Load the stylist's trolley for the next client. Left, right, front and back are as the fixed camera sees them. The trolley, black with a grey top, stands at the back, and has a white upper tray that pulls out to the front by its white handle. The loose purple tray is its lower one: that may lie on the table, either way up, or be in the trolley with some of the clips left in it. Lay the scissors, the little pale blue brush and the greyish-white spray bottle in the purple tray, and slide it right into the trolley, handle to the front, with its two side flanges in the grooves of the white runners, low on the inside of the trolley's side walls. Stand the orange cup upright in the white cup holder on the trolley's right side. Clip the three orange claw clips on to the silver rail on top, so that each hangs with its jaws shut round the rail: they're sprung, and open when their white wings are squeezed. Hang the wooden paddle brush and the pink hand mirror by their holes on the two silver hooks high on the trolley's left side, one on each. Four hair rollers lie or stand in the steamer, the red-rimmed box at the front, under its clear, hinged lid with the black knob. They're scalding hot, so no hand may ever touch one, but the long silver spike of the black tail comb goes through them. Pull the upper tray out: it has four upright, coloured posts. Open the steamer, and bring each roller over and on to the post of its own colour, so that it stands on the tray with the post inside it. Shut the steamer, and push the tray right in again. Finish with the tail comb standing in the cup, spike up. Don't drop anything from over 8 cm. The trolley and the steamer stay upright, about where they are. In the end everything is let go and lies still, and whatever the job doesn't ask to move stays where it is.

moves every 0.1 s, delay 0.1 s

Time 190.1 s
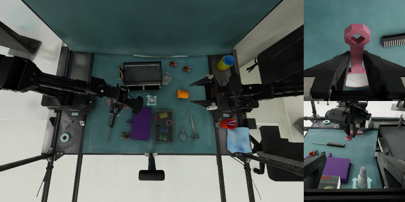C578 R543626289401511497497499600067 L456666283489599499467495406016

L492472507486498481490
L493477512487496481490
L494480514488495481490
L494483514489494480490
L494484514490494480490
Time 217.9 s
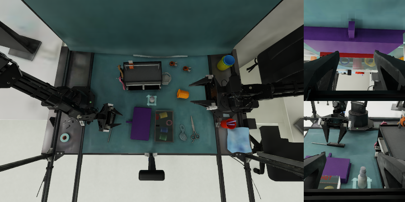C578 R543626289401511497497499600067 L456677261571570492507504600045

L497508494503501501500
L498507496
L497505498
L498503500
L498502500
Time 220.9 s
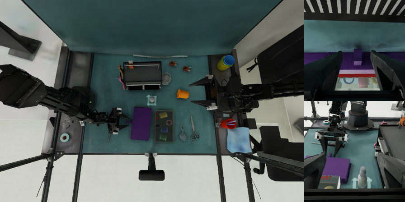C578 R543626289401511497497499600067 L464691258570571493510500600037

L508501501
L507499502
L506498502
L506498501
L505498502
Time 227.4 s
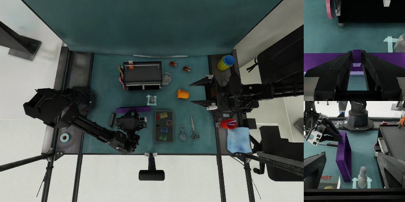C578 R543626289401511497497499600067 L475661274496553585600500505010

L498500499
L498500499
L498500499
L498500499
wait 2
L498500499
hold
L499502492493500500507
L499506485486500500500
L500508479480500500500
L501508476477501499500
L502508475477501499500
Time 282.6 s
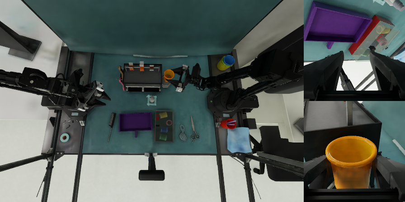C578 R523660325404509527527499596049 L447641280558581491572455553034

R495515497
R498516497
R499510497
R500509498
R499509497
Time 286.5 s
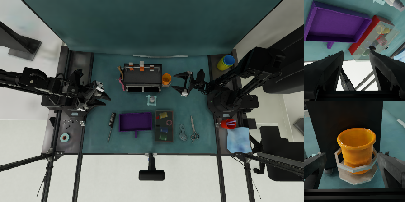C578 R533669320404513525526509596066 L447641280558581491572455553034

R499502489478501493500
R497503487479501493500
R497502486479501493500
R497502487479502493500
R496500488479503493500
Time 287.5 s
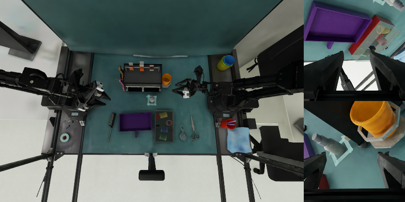C578 R534670309412546515543561567066 L447641280558581491572455553034

R497499486482507490500
R497499485482508490500
R498499485484508489500
R498499484484508488500
R499499483485509488500
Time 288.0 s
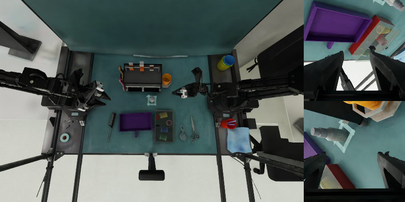C578 R536670302423563510561569540066 L447641280558581491572455553034

R500499483486510487500
R501499481487510486500
R502499480487510485500
R503499479489511485500
R504499478490512484500
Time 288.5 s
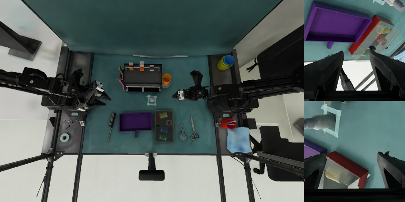C578 R538671294439579505579560512066 L447641280558581491572455553034

R505500476493511483500
R506501475494510482500
R508502472496510480500
R509502470498510479500
R512502465501508480500
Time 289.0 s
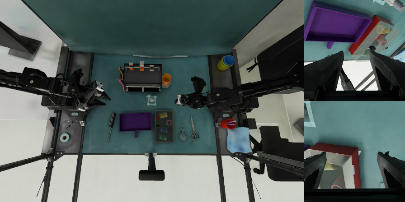C578 R543671283463593505592537489066 L447641280558581491572455553034

R514503463503506481500
R511503470504503485500
R512503472505499488500
R515504469506497489500
R519504464506495488500
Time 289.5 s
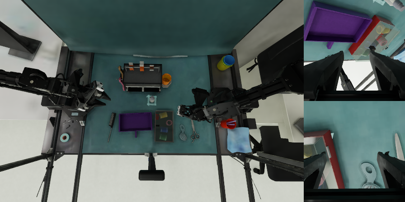C578 R550672269486599510597515483066 L447641280558581491572455553034

R513503473505496491500
R515504476505494494500
R518505474505491495500
R520506471505488495500
R516505477504490496500
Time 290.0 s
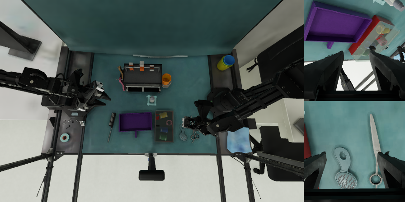C578 R559674257496599515600505494066 L447641280558581491572455553034

R513504482503492497500
R511503485503493498500
R510503486503494498500
R508503488503494498500
R507503491503495498500
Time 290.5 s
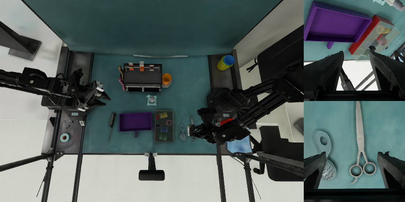C578 R566675250497598518600502507066 L447641280558581491572455553034

R505503492502496499500
R504502492502496499500
R505503493502497499500
R504503493502496499500
R503503495502497498500
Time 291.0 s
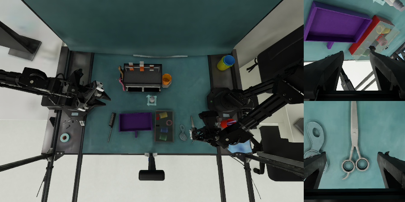C578 R569676247496598518599502513066 L447641280558581491572455553034

R501502496
R500502498
R500501498
R499501498
R499501498
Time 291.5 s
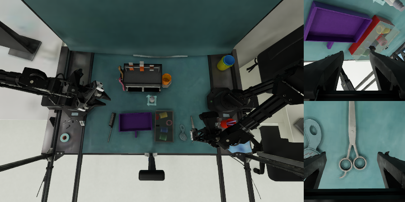C578 R569676247497598519599501513066 L447641280558581491572455553034

R499500498
hold
hold
hold
hold
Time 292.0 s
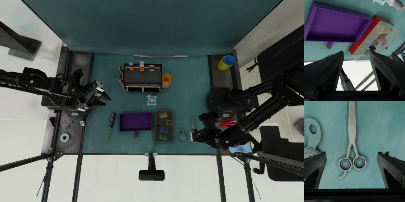C578 R569676246497598520599500514066 L447641280558581491572455553034

hold
R499512502500500501474
R499524504500500500474
R500529506501500500485
R500527508
R501523508
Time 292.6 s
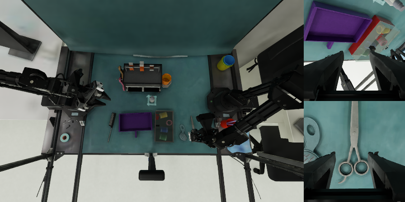C578 R569683246496598519599500517041 L447641280558581491572455553034

R501515507
R501512507
R501512508
R501512507
R501512508
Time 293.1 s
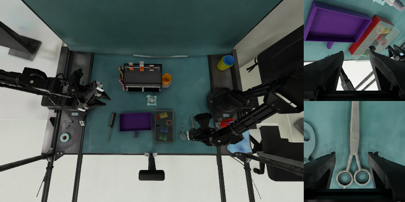C578 R568689247496598520599501517041 L447641280558581491572455553034

R501511507
R501511507
R501510507
R502508507
R502504507
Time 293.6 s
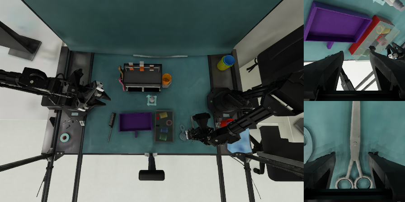C578 R568692247496598520599501517041 L447641280558581491572455553034

R502502506
R502502506
R502502506
R502502506
R501501504
R501501502
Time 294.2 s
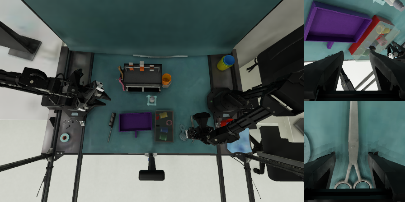C578 R568693248497598520599500516041 L447641280558581491572455553034

hold
hold
hold
R500500500500499500460
R500500500499499500460
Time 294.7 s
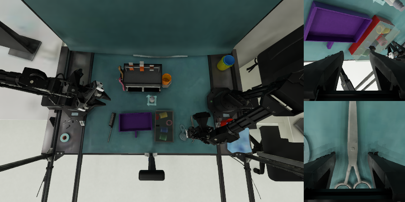C578 R569693249497598520599500515034 L447641280558581491572455553034

R500500501500500499474
R500500500500500500484
R500500500500500500484
R500500500500499500484
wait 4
R499484500
R497468500
R487452499499495500490
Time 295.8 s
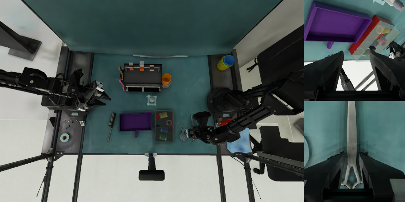C578 R569691250497598521599499516017 L447641280558581491572455553034

R477443496498491501490
R468441497498487501490
R461441498498485502490
R455446499499483502490
R451449499499481502490
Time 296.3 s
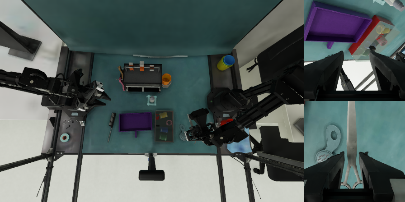C578 R558669250495598520593498536017 L447641280558581491572455553034

R453460499499482503490
R455470499499483502490
R465480498499487502490
R463484498499486502490
R460486498499484502490
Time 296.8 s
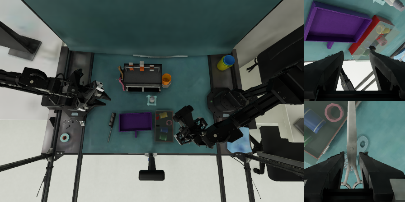C578 R541657251489598517580498560017 L447641280558581491572455553034

R465488498499487502490
R463489499499487502490
R459490498498484502490
R466491498498488502490
R464492499498488503490
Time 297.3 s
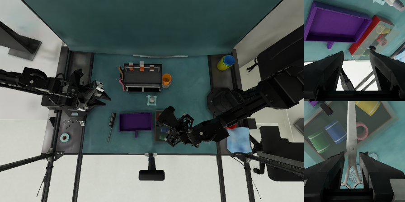C578 R527654252486598514562497578017 L447641280558581491572455553034

R459492497498484503490
R465491496498487503490
R464493498498487503490
R459494498498484503490
R466494498498487503490
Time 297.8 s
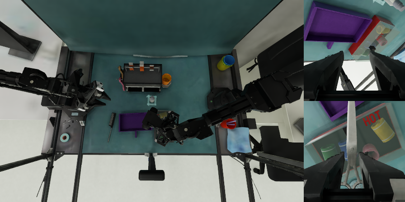C578 R513655252484598510542497591017 L447641280558581491572455553034

R464497499498488503490
R461500497498485503490
R465500497498487503490
R465504498498488504490
R464509498498487504490
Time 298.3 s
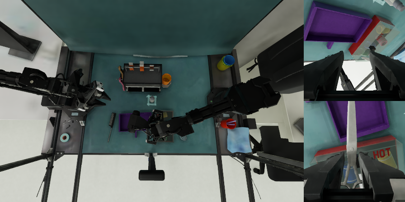C578 R500659253483598506521497598017 L447641280558581491572455553034

R463511498498487504490
R465514498498488504490
R466516498497488504490
R467518497497488504490
R475508496498493504490
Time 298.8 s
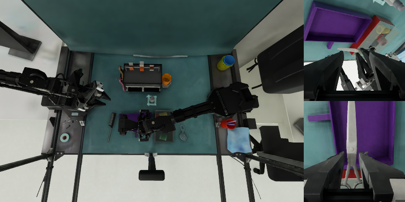C578 R487671254483599502499498600017 L447641280558581491572455553034

R477509496498494504490
R477513495497493505490
R479513496497494505490
R482511498498496505490
R485508497498497504490
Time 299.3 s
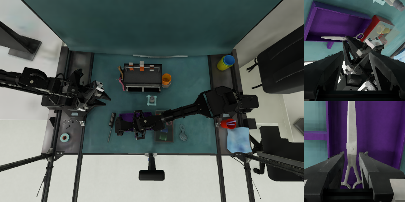C578 R481683254483599499488499599017 L447641280558581491572455553034

R486506495498498504490
R488500495498499504490
R489498495498500505490
R490497496498500505490
R492499497498500504490
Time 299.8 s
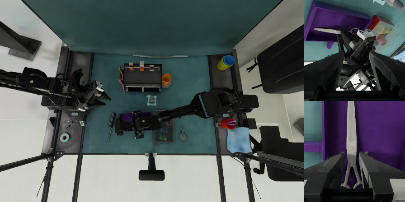C578 R479689254482598498486499599017 L447641280558581491572455553034

R495500497
R496501498
R496501498
R496501497
R496499498
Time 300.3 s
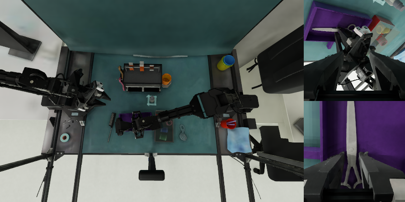C578 R478692254481598498485499599017 L447641280558581491572455553034

R496497497
R496497498
R496497498
R497497497
R497497497
R497498497
R497497498
R497497498499501501514
R497497498499501501512
R497497497499501501509
R497497495
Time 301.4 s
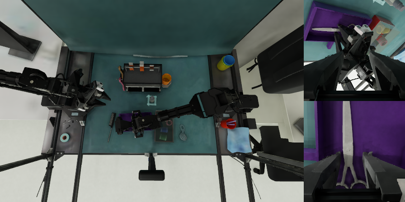C578 R477692255481598498486499599027 L447641280558581491572455553034

R498497494
R498497494
R501481494
R505464494
R512451488497506502500
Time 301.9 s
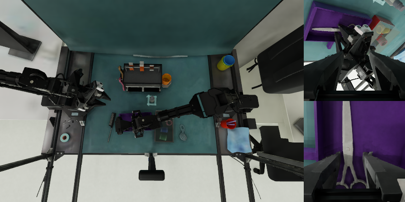C578 R478692255482598499486499599028 L447641280558581491572455553034

R515439481496512505500
R520443474495516506500
R523452471495518505500
R526460471495519504500
R527464475496520504500
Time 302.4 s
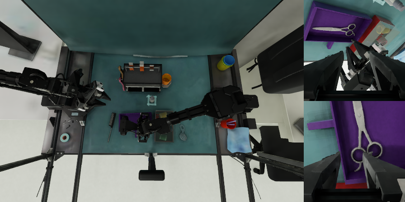C578 R489680250484599500510502600028 L447641280558581491572455553034

R528466477496520504500
R530469479496520504500
R532472481496520504500
R533474482496519503500
R534477484496519503500
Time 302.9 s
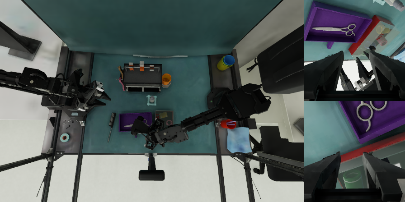C578 R503674243485599503542504591028 L447641280558581491572455553034

R535480487497519503500
R537483489498520503500
R538485491498520503500
R538489493499519502500
R539492496499519502500
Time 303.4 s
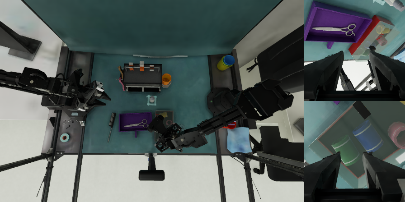C578 R521672240488599507570504571028 L447641280558581491572455553034

R525492497499512502500
R525493498500512502500
R529496501500515502500
R524495499500511502500
R524497500500511502500
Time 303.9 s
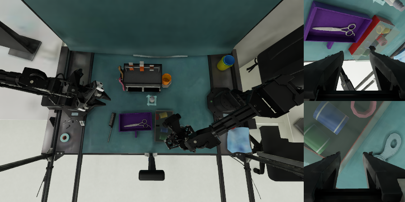C578 R534673242491599512585501552028 L447641280558581491572455553034

R525499502501512502500
R526499502501512502500
R522499501501509502500
R517499502501507502500
R513498501501506502500
